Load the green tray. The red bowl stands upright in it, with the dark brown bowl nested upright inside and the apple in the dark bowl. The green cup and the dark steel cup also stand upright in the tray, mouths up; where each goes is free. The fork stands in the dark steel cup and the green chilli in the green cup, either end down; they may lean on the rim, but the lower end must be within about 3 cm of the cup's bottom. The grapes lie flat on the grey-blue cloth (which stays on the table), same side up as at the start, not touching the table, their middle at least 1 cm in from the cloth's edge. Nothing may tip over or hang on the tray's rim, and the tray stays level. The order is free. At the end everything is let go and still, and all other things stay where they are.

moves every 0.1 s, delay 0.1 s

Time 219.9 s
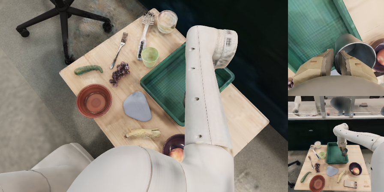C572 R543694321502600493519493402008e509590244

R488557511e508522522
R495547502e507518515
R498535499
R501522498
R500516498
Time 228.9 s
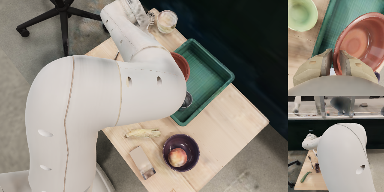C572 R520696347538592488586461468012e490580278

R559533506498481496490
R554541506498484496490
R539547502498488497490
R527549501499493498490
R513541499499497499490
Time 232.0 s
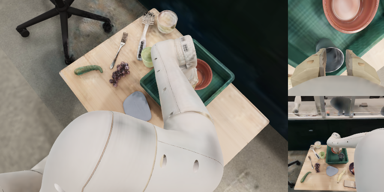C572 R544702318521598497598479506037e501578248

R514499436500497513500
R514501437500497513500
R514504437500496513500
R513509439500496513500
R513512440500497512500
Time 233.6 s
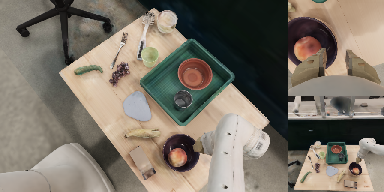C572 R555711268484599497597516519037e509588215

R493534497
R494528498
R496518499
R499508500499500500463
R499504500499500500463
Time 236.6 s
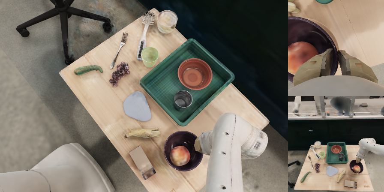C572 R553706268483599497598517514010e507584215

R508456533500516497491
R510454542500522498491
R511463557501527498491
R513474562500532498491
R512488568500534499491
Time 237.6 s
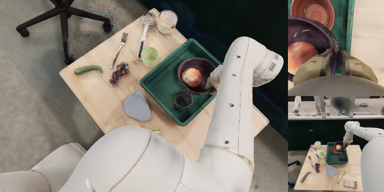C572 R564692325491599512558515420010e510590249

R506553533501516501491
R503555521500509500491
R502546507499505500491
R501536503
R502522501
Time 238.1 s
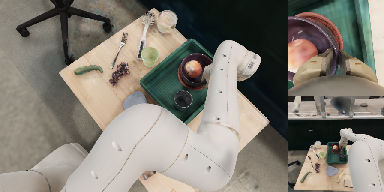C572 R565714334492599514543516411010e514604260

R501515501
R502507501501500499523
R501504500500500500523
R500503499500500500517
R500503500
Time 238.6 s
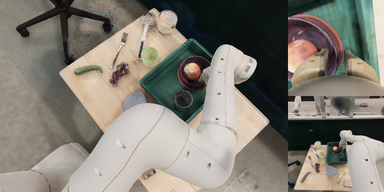C572 R565718335493599515543517411031e515607261

R500503499
R501502499
R501502499
R500502499
hold
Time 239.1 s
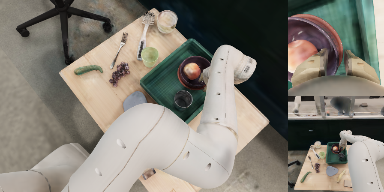C572 R565719335493599515543517411031e515606260

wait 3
R501495499
R501490498
R501477498
R499468499500501501500
R491470507499506502500
R482476515498510502500
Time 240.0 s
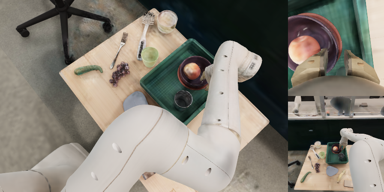C572 R565710334492599514541516410031e513602260

R467483527497513504500
R459487533496516505500
R453490538494518506500
R451489540494520506500
R450489542494520505505
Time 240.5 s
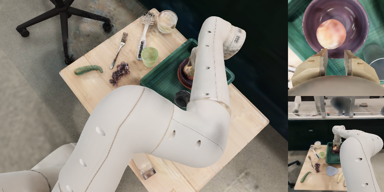C572 R547704348487599509510510401031e507597270

R450490540494520505505e485499529
R452494539493520505500e486504529
R454497538494519505500
R461505531495515504500
R471509523495512502500
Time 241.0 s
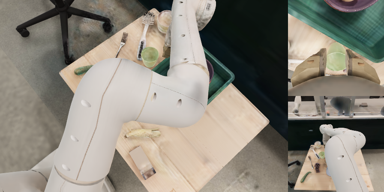C572 R521701368480598504469497405035e500598285

R483511513496508501500
R490511508498503501500
R497506503
R498502503
R498499502
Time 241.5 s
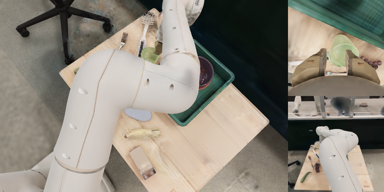C572 R517705371480598501462493408035e497601291

R498499501
R498499501
R498499502
R498499501
hold
hold
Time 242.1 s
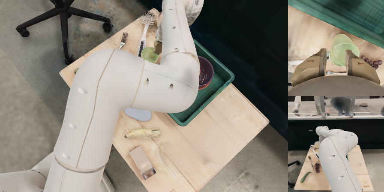C572 R517705372480598501462493408036e495601293

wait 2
R498502503498503498500
R495503507496506496500
R490511512492510491500
R487519514489513487500
R487530509493507491500
R493536501497502496500
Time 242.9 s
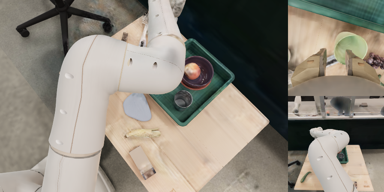C572 R511711377493599493446490417036e489602301

R500529495
R499519498
R501510499499500500464
R501505499499500500464
R501501500500500500479
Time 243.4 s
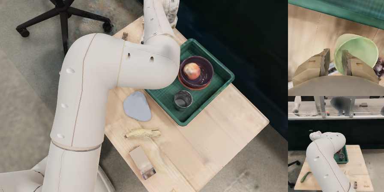C572 R512720376494599491444489418008e488606305

R500501500500500500493
R500500500500500500493
R500500500500500500493
R500495500
R500489500
R500477500
R500469500
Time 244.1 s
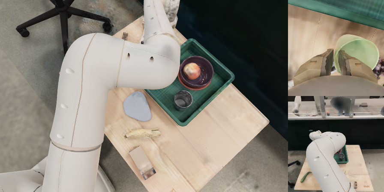C572 R511716376494599490444488418007e488604304

R500473501
R500482501
R500491501
R500496501
R500498501
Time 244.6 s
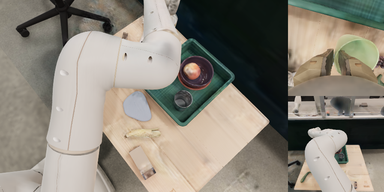C572 R512708376494599491444489418007e487600302

hold
hold
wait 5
R500494499
R500488499
R503475493
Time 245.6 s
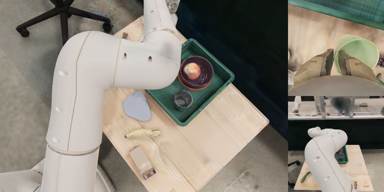C572 R512706376494599491444489418007e487598301

R506465487
R515467472
R521475459
R527493447
R529506442
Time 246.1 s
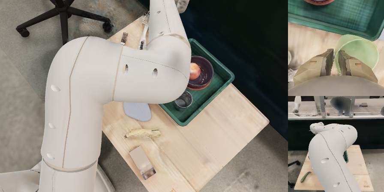C572 R519692361494599491445489417007e491588288

R525523447
R520531459
R510541475e516515490
R505547485e515522499
R500543493
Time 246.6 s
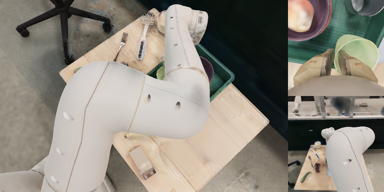C572 R528708344494599492445490417007e498588277

R500535496
R500524498
R500516498
R500508498500500500526
R500505498500500500526
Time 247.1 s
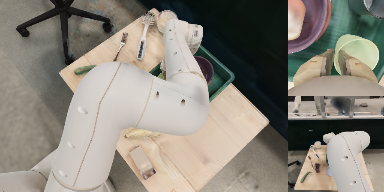C572 R528719343494599491445489417014e500594280

R501503498500500500518
R501503498
R500503498
R500502499
hold
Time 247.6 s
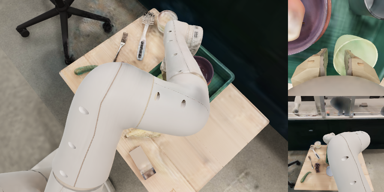C572 R528719343494599491445489417031e501594280

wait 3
R500495500
R501489501
R500476503500502500500
R498467505500503500500
R489472507500511498505
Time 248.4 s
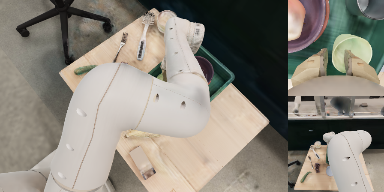C572 R528712343493599490443488419031e499591279

R479481508501519497505
R467491508500525497509
R461495508500531497507
R456498508500533497510
R458497507501533496507
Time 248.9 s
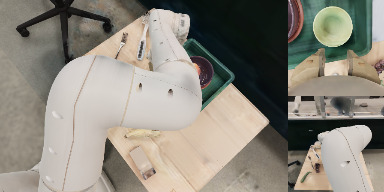C572 R512708346495600494409493459045e492581279

R457498508501533497510
R458499507501533497507e483485506
R458502507501533497510e482488508
R457504508501532498507
R457508508501532498510
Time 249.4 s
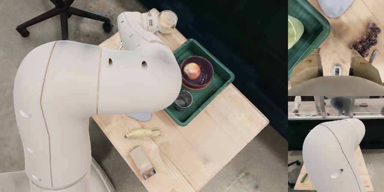C572 R490709350498600498403498523060e482574283

R458511507501533498507
R464513506501527498507
R471513505501521499500
R482510502500514499500
R489507501500508499500
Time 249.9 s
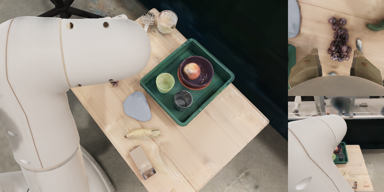C572 R474715353499600500423500563070e472571291

R495504501500503500500
R498501500
Re495498502
Re495498502
hold
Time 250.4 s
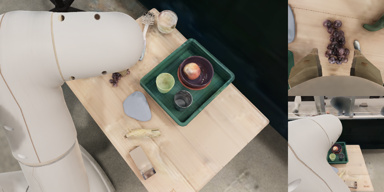C572 R473716353500600500426500567070e469571294

hold
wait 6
R500507500
R500514500
R500527498
R500535498e485516528
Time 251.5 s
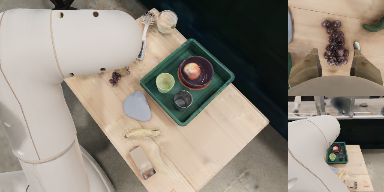C572 R472721354499600501426499567070e467573297

R500529497e483513527
R501520498
R502510499500500499460
R500505499500500500460
R500501499500500500460
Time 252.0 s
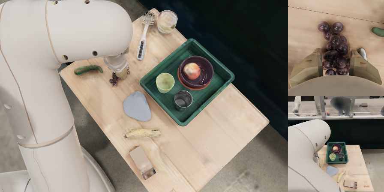C572 R472730353500600501426500567048e463577305

R500500500500500500460e490499506
R500500500500500500460e488499507
R500500500499500499460
R501496499
R500491501
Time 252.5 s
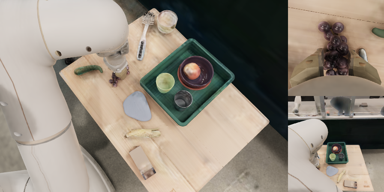C572 R472730353500600500426501567048e461576305

R500482502
R499475501
R499479501
R499485501
R499493500
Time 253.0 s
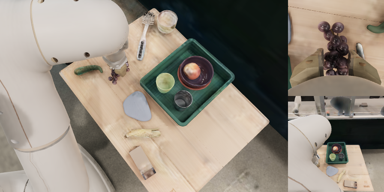C572 R473721353501600500426501567048e462572301

R498497501
hold
hold
hold
hold
hold
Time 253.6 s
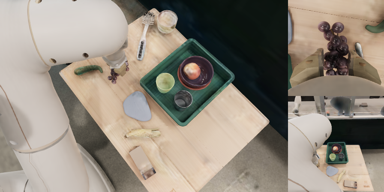C572 R472720353500600500426501567048e461571300

hold
hold
hold
R502496497500498500490
R503492495500497500490
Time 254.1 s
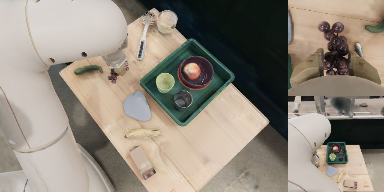C572 R472720353500600500425500566048e462570298

R507483488500492501490
R510476482500487500490
R518473471501480500490
R520473463500473500490
R526480455500470500490
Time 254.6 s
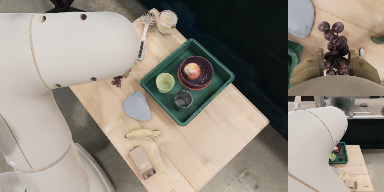C572 R479708341500600500408500539047e469564284

R526487454501467500490
R527498450500468500490
R526505452500468500490
R521515461500474500490
R518522469500481500490
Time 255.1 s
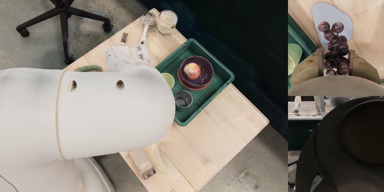C572 R492708319500600501402500481047e480562266

R509533481499489500490
R504540489499496500490
R500536495e511521523
R500529496e509519519
R500520500
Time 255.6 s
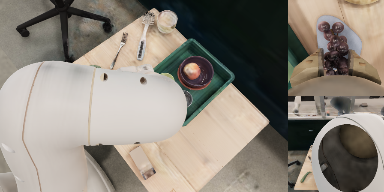C572 R494724314500600501405500470047e485568271

R500513499
R500507500500500500528
R500503500499500500528
R500502500499500500523
hold
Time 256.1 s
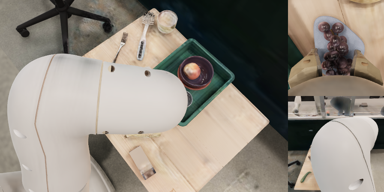C572 R494727313500600500405500470071e486571274

hold
hold
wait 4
R500494500
R500489500
R499476502501499501500
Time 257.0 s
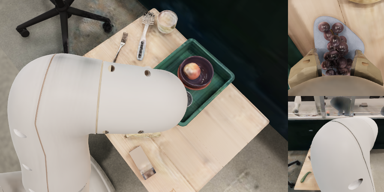C572 R494726313500600499405500470073e486570272

R497466503500498502500
R489469512500491505500
R480477520500484508500
R470484528500478512496
R464489533501473516500
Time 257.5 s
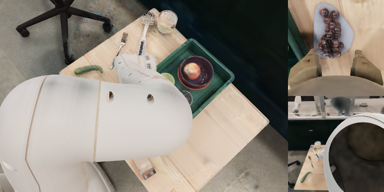C572 R486713321489599497415489448072e488569267

R460493536502471518494
R460495536503471518500
R458499537506472518495
R459501536507472519500
R459505535509472520495e517545526
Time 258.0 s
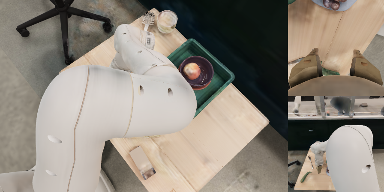C572 R465710339460591490463474411065e494584277

R459508537510474520500e515550528
R461511534511476520495
R460512534513477520500
R466512528511481517500
R472510523509485514500
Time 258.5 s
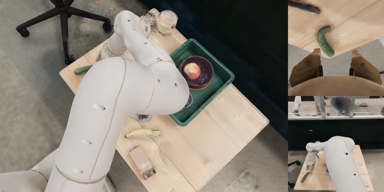C572 R446716357437576484514491401059e499606290

R482506516506491509500
R487504510504495506500
R494501504502498503500
R497500500
hold
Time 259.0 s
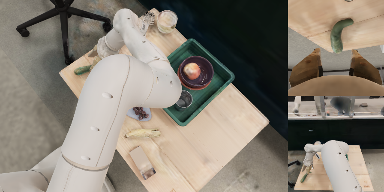C572 R440718361431571483523499403059e498616296

hold
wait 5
R500506500
R499513500
R495525498
R493533498
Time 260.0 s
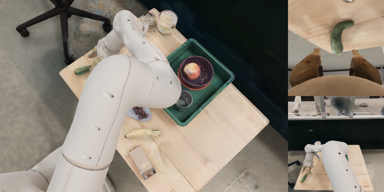C572 R439722361431570484523499403059e498618297

R494527497
R497519498
R500510500500499500460
R501505500500499500460
R501502500500500499460
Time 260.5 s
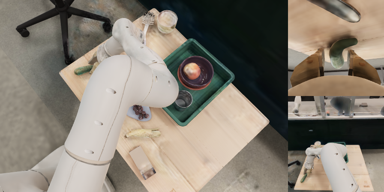C572 R437730361431570483523499403026e498623299

R500502500500500499474
R501501500500499500476
R501501500500499500476
R500494500500500500476
R500487500
